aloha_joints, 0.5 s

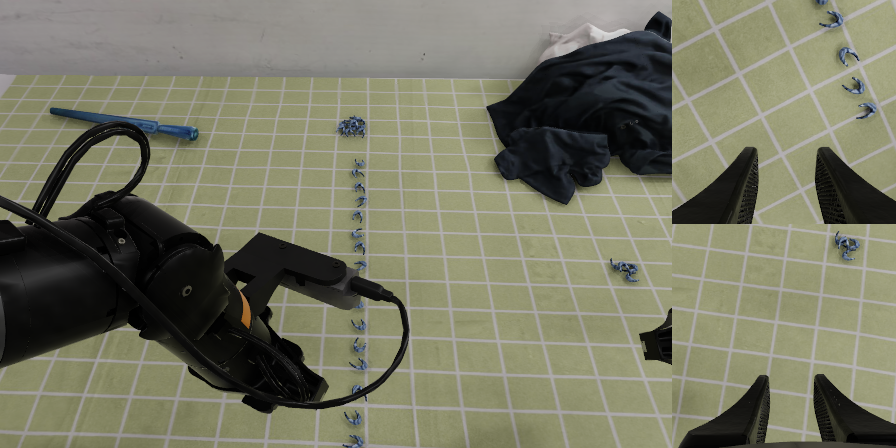R joints 5 65 -36 2 37 -3, 258 -271 110, 45 6 -89, 11 -99 -1, 28. L joints -39 88 -54 -4 44 -9, 240 81 83, 18 -18 -97, -50 -87 7, 30. Camera 11 18 525, 68 0 -73, 0 -100 -1
[-0.672, 1.538, -0.945, -0.075, 0.768, -0.166, 0.30, 0.080, 1.137, -0.634, 0.040, 0.644, -0.056, 0.28]

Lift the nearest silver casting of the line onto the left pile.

[-0.819, 1.822, -1.211, -0.044, 0.949, -0.274, 0.29, 0.115, 1.422, -0.866, 0.008, 0.819, -0.049, 0.28]
